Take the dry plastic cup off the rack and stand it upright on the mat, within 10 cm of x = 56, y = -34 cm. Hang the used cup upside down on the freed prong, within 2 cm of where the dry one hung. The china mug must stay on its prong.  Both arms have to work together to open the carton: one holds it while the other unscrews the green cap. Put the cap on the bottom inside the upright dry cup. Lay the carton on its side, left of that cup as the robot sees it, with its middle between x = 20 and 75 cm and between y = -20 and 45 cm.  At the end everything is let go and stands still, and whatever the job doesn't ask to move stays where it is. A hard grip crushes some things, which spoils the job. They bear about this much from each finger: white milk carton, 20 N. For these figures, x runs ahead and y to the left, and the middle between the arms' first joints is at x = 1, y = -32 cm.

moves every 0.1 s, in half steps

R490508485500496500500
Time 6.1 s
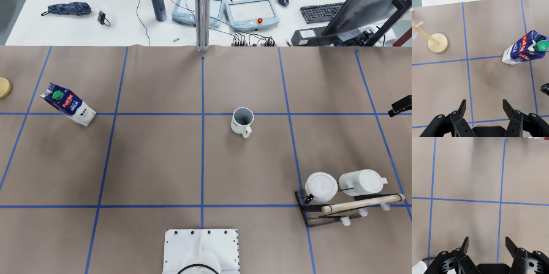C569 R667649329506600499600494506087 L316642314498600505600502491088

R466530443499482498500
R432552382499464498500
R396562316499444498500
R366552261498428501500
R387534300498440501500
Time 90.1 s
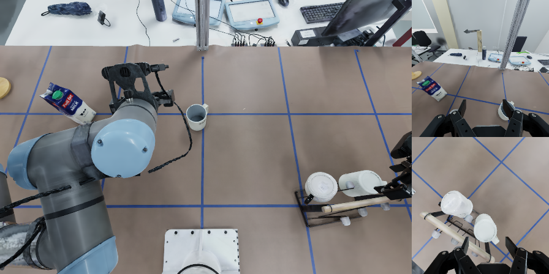C569 R632648273501600500573500568087 L455619330480567572597504523088

L315652577512418518500
L345618560511434517500
L322618558518430519500
L299612554523426522500
L268612551530418527500
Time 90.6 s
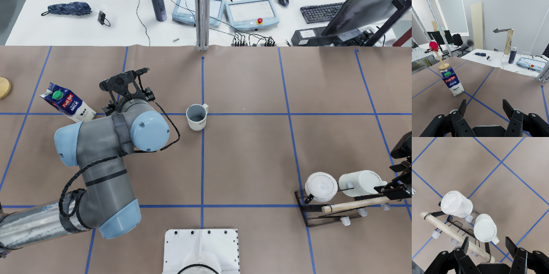C569 R632648273501600500573500568087 L429639339448558562580510559088

L310586540526434522500
L298576531530434524500
L294564524533438527500
L288556519537438529500
L296546513537444529500
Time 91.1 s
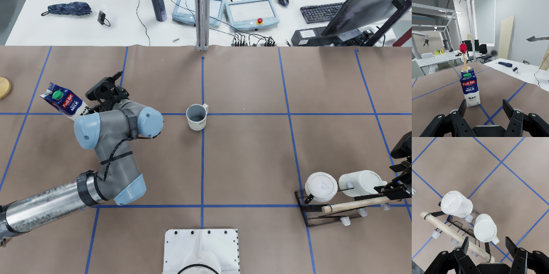C569 R632648273501600500573500568087 L398651344421541547554507584088

L322534507533452527500
L365522502525464521500
L410512501517478514500
L448506499510486510500
L472502500507494505500
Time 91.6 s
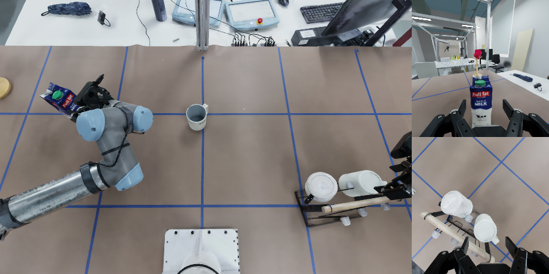C569 R633648273501600500573500568087 L379654344411527536538501593088

L487500500
L493498501
L496498501
hold
hold
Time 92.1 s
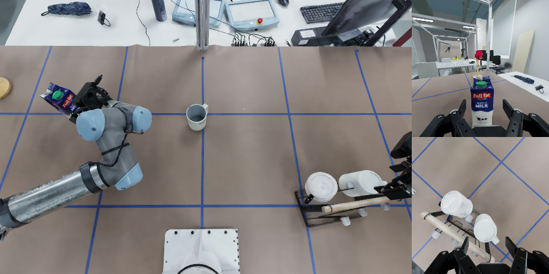C569 R632648273501600500573500568087 L378654344410526536537500593088

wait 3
R493494501500504500500 L491500502
R486490501500510500500 L478498505499504498500
R478486502500514500500 L468498505499506498500
R473482504501518502500 L459498507499508498500
R474484503501516502500 L462498508500508500500
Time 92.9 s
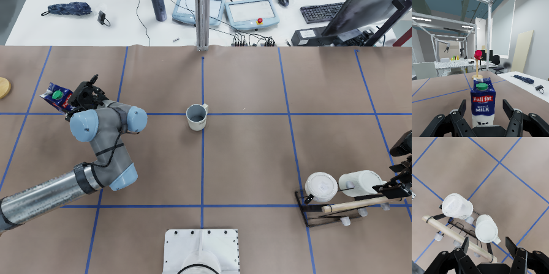C569 R631647273501600500576500565087 L375654345411526537538500592088

R473482504501518502500 L462502510500506500500
R470480504500520500500 L462506513
R467478504500522500500 L460508515
R467478504500522500500 L461510516
R464476504500524500500 L460512517
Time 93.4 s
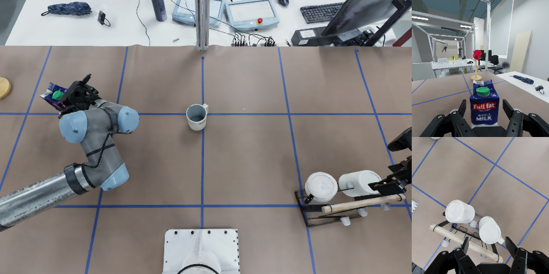C569 R626644274500600500583500555087 L368655347412526539540500591088

R463474505500526500500 L458514519
R460474505500528500500 L457514520
R467478504500524500500 L464512516
R465478505501524502500 L475508510
R464476504501524502500 L485506507
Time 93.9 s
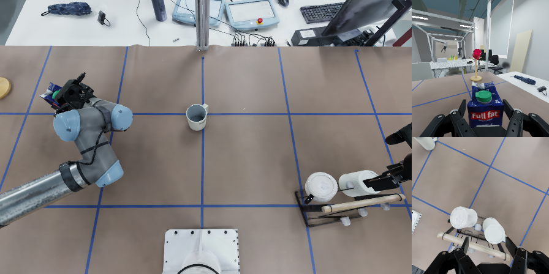C569 R621640275500600500590500544087 L363656349412526539541500591088

R463474505501526502500 L493504504
R468478503500522500500 L497502503
R467478504500522500500 L498502501500500500485
R464478504500524500500 L500502500500500500485
R463476505500526500500 L500500500500500500485
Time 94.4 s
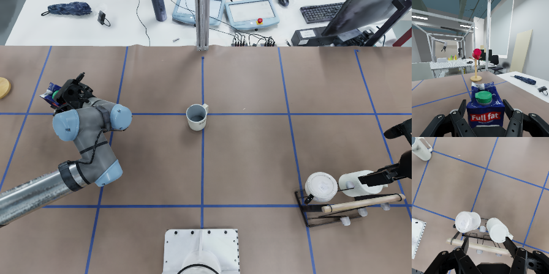C569 R616637275500600500595500532087 L362657350412526539541500591081

R467478504500522500500
R467478504500522500500
R467478504500522500500
R467478504500522500500
R468478503500522500500
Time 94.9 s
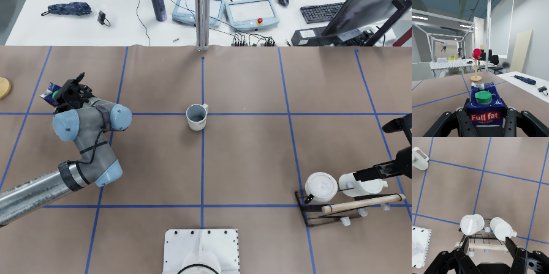C569 R611634276500600500598500521087 L362657350412526539541500591073

R466476502501524502500 L500490500
R464476504501526502500 L500480500
R461474503501528502500 L502470499
R467478504500522500500 L500472500
R467478504500524500500 L505470496
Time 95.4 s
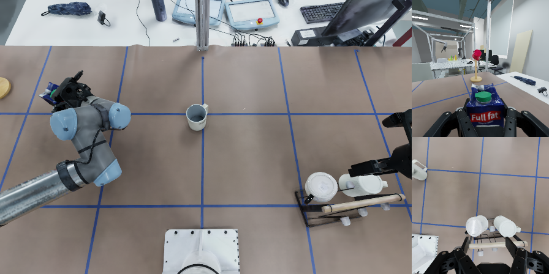C569 R606631276500600500600500508087 L362654350412526539540500591073

R466476502500524500500 L508468491
R463474505500526500500 L513466487
R468478503500522500500 L511472488
R477484503500516500500 L508480491
R486490501500508500500 L506488495
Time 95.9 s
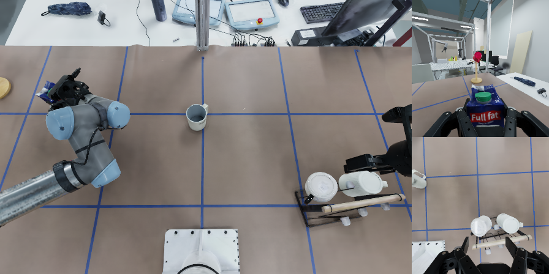C569 R601628277500600500600500496087 L363650348412526539540500591073

R493494501 L505494496
R497496500 L504498499
R497498500
hold
hold
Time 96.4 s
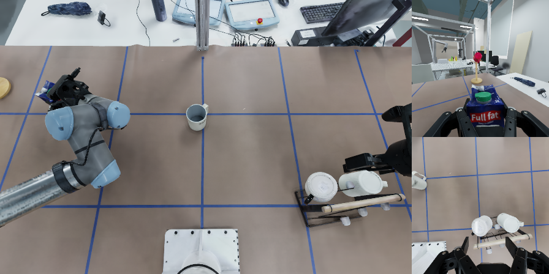C569 R601627277500600500600500495087 L364649348412526539540500591073

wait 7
L503504497502500509500
L506508495504500515500
L511512494507500521500
L512514493508500522500
L513514494508500522500
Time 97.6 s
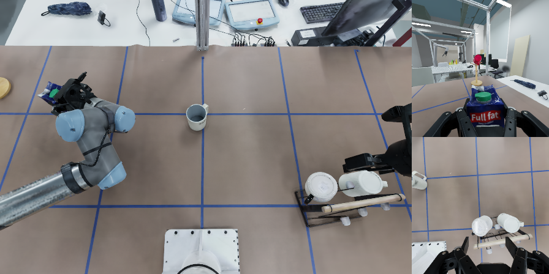C569 R601627277500600500600500495087 L365651348410519540540501591073

L513514494508500522500
L511512494508500519500
L509508495507500515500
L505510496503500510500
L503510497502500506500
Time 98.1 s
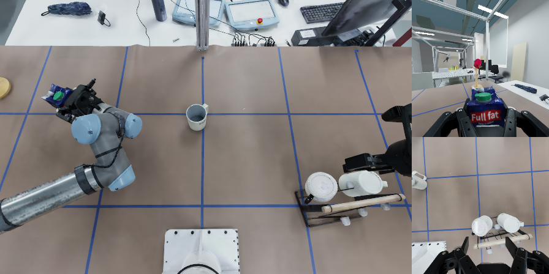C569 R601627277500600500600500495087 L366652347409509540540501591073

L502510499
L502510499
L502510499
L502510499
L502508499
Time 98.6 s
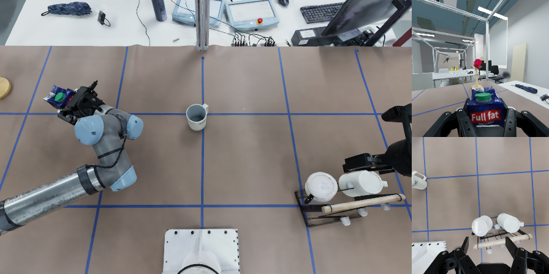C569 R601627277500600500600500495087 L367654347409508540540501591073

L500506500
L500504500500500500515
L500502500500500500515
L500502500500500500515
L502500499500500500515
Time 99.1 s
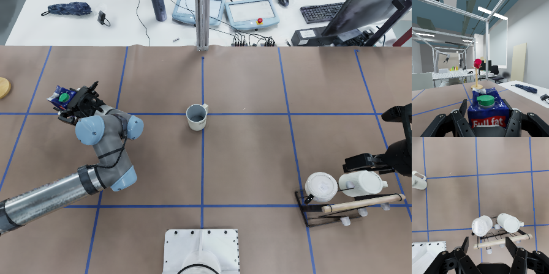C569 R601627277500600500600500495087 L367654347409508540540501591086

hold
hold
hold
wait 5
L500502500499500496500
L501506502498500491500
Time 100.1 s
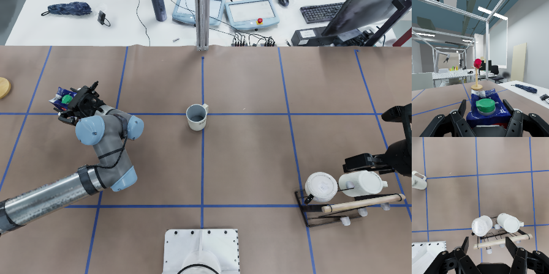C569 R601627277500600500600500495087 L367654347409508540540501591088

L501508502495500488500
L500508500493500485500
L498506501493500485500
L498506501493500485500
L498508501494500484500
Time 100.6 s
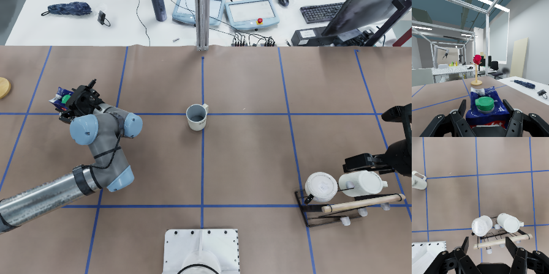C569 R601627277500600500600500495087 L368655347410516540541501591088

L500508500494500484500
L500508500494500484500
L500508500493500485500
L498506501495500488500
L497504500496500493500
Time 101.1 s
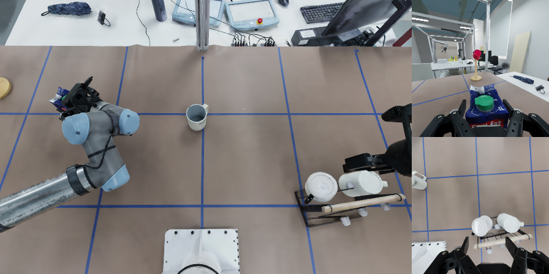C569 R601627277500600500600500495087 L369657347412525540541500591088

L496502501
L496500501
L496500501
L496498501
hold
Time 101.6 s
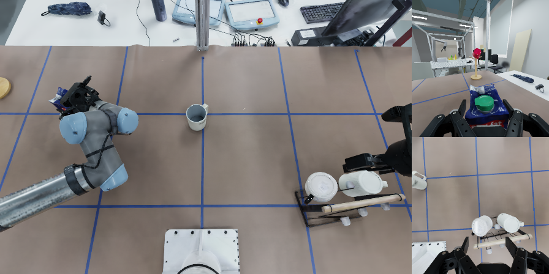C569 R601627277500600500600500495087 L368657347412527539541500591088

hold
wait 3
L510502497501498502500
L518502493501496502500
L526502491501494502500
L532504489500494500500
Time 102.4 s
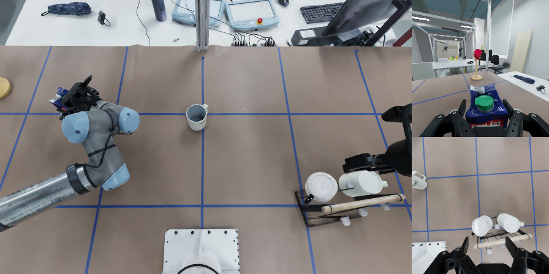C569 R601627277500600500600500495087 L369656346411526538540500592088

L528504490
L521504493
L513504494
L509504495500498500484
L506504498500500500484
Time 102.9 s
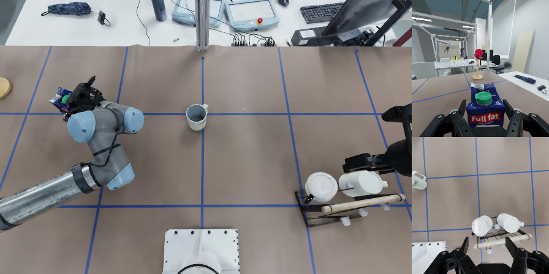C569 R601627277500600500600500495087 L371657346411526537538500593088

L506504498500500500484
L504502499
hold
hold
hold
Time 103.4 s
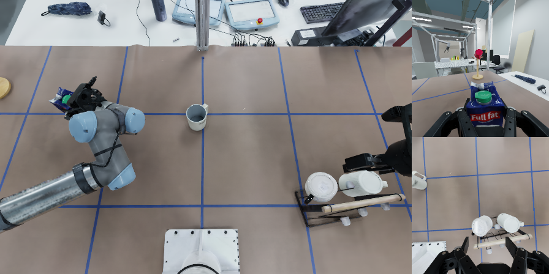C569 R601627277500600500600500495087 L372657345411526537538500593072

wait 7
L500488500
L500476500
L500470500
L502462496
L505458491
L508458488
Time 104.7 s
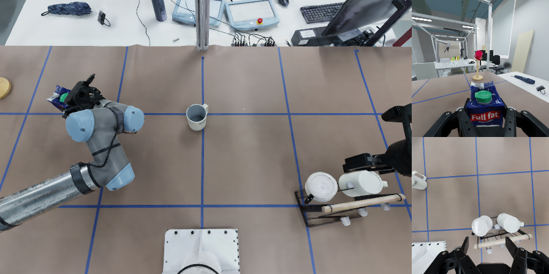C569 R601627277500600500600500495087 L373653345411526537538500592072

L507468489
L505478493
L503486497
L502492499
L500494500
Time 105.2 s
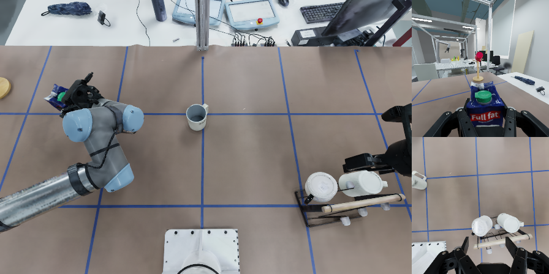C569 R601627277500600500600500495087 L373650344411526537538500593072

L501496502
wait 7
L510504490498504501500
L536508462498518504500
L577514424498536507500
L621516377498558510500
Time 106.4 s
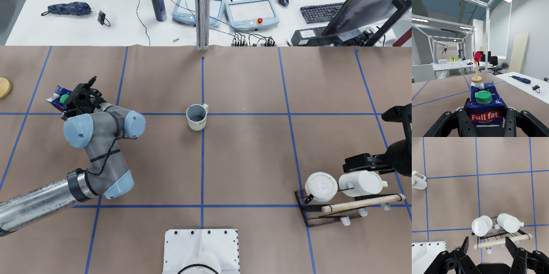C569 R601627277500600500600500495087 L378650340413524542544501590072

L658512336499578508500
L684502308499592506500
L648498343500576503500
L648486337499578498500
L642476339498576494500
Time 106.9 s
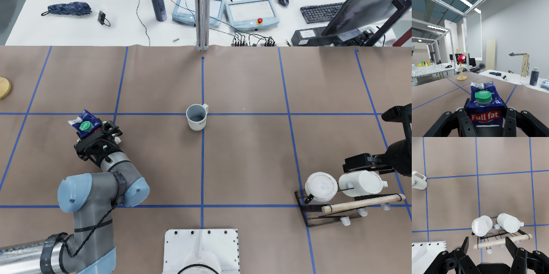C569 R601627277500600500600500495087 L401651316436522574576503565072

L632470345495572491500
L609472371495560491500
L574478411496542493500
L544486446498526494500
L521492469499514498500
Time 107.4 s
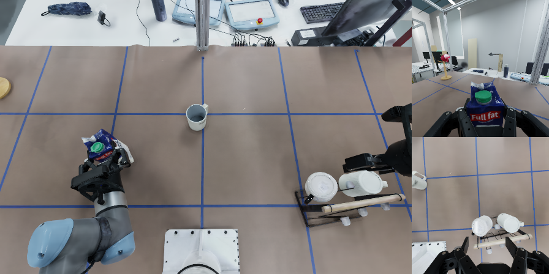C569 R601627277500600500600500495087 L416647299460526588591500542072

L510498484499506498500
L504500492
L501500494
hold
hold
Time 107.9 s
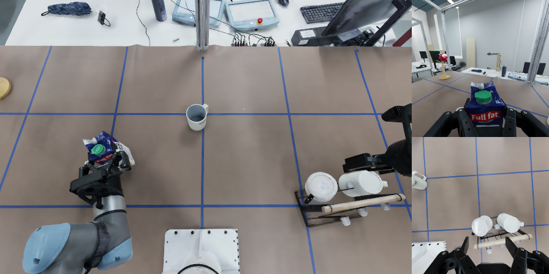C569 R601627277500600500600500495087 L417647298462526589592500540072

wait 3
R495504504
R479512512
R452526527
R418542542
R378552553
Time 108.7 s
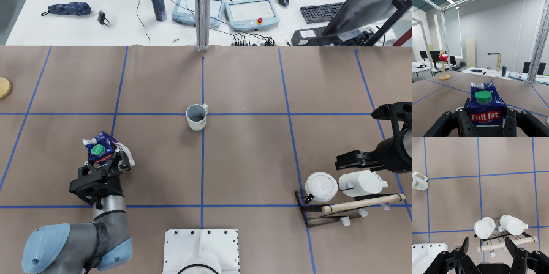C569 R597629279500600500600500495087 L417647297462526588592500540072

R336558562500500497500
R298558563
R261550556
R307536539
R287522527
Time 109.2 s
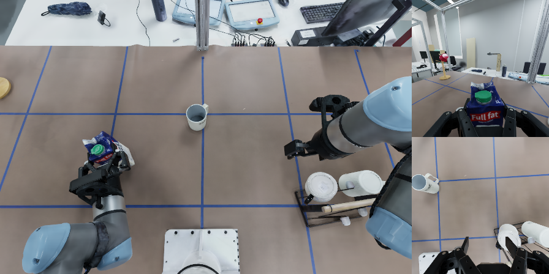C569 R567638289501600501600499495087 L417647298461526588592500540072

R271506512
R247492501
R297488496
R293474484
R301464475
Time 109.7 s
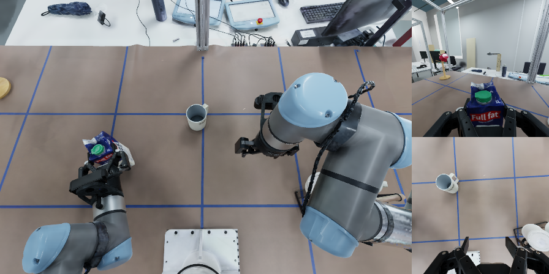C569 R534637290501600501600499495087 L417647298461526588592500540072

R307454470
R327452466
R367460470
R413472479
R449484485
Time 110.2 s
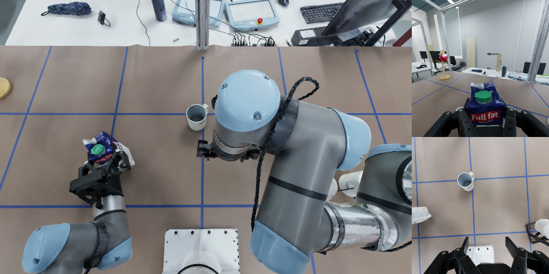C569 R511631286501600501600499495087 L417647298461526588592500540072

R472492492
R488496495
R495498497
hold
hold
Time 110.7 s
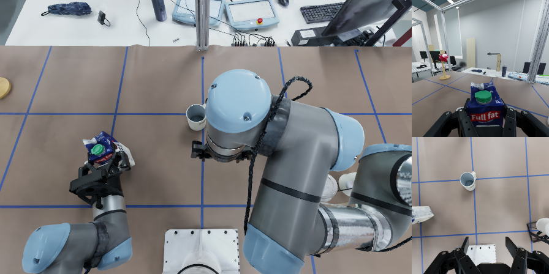C569 R509630285501600501600499495087 L417647298461526588592500540072

R493502501
R474508506
R442514514
R405520523
R368526531
R333528536
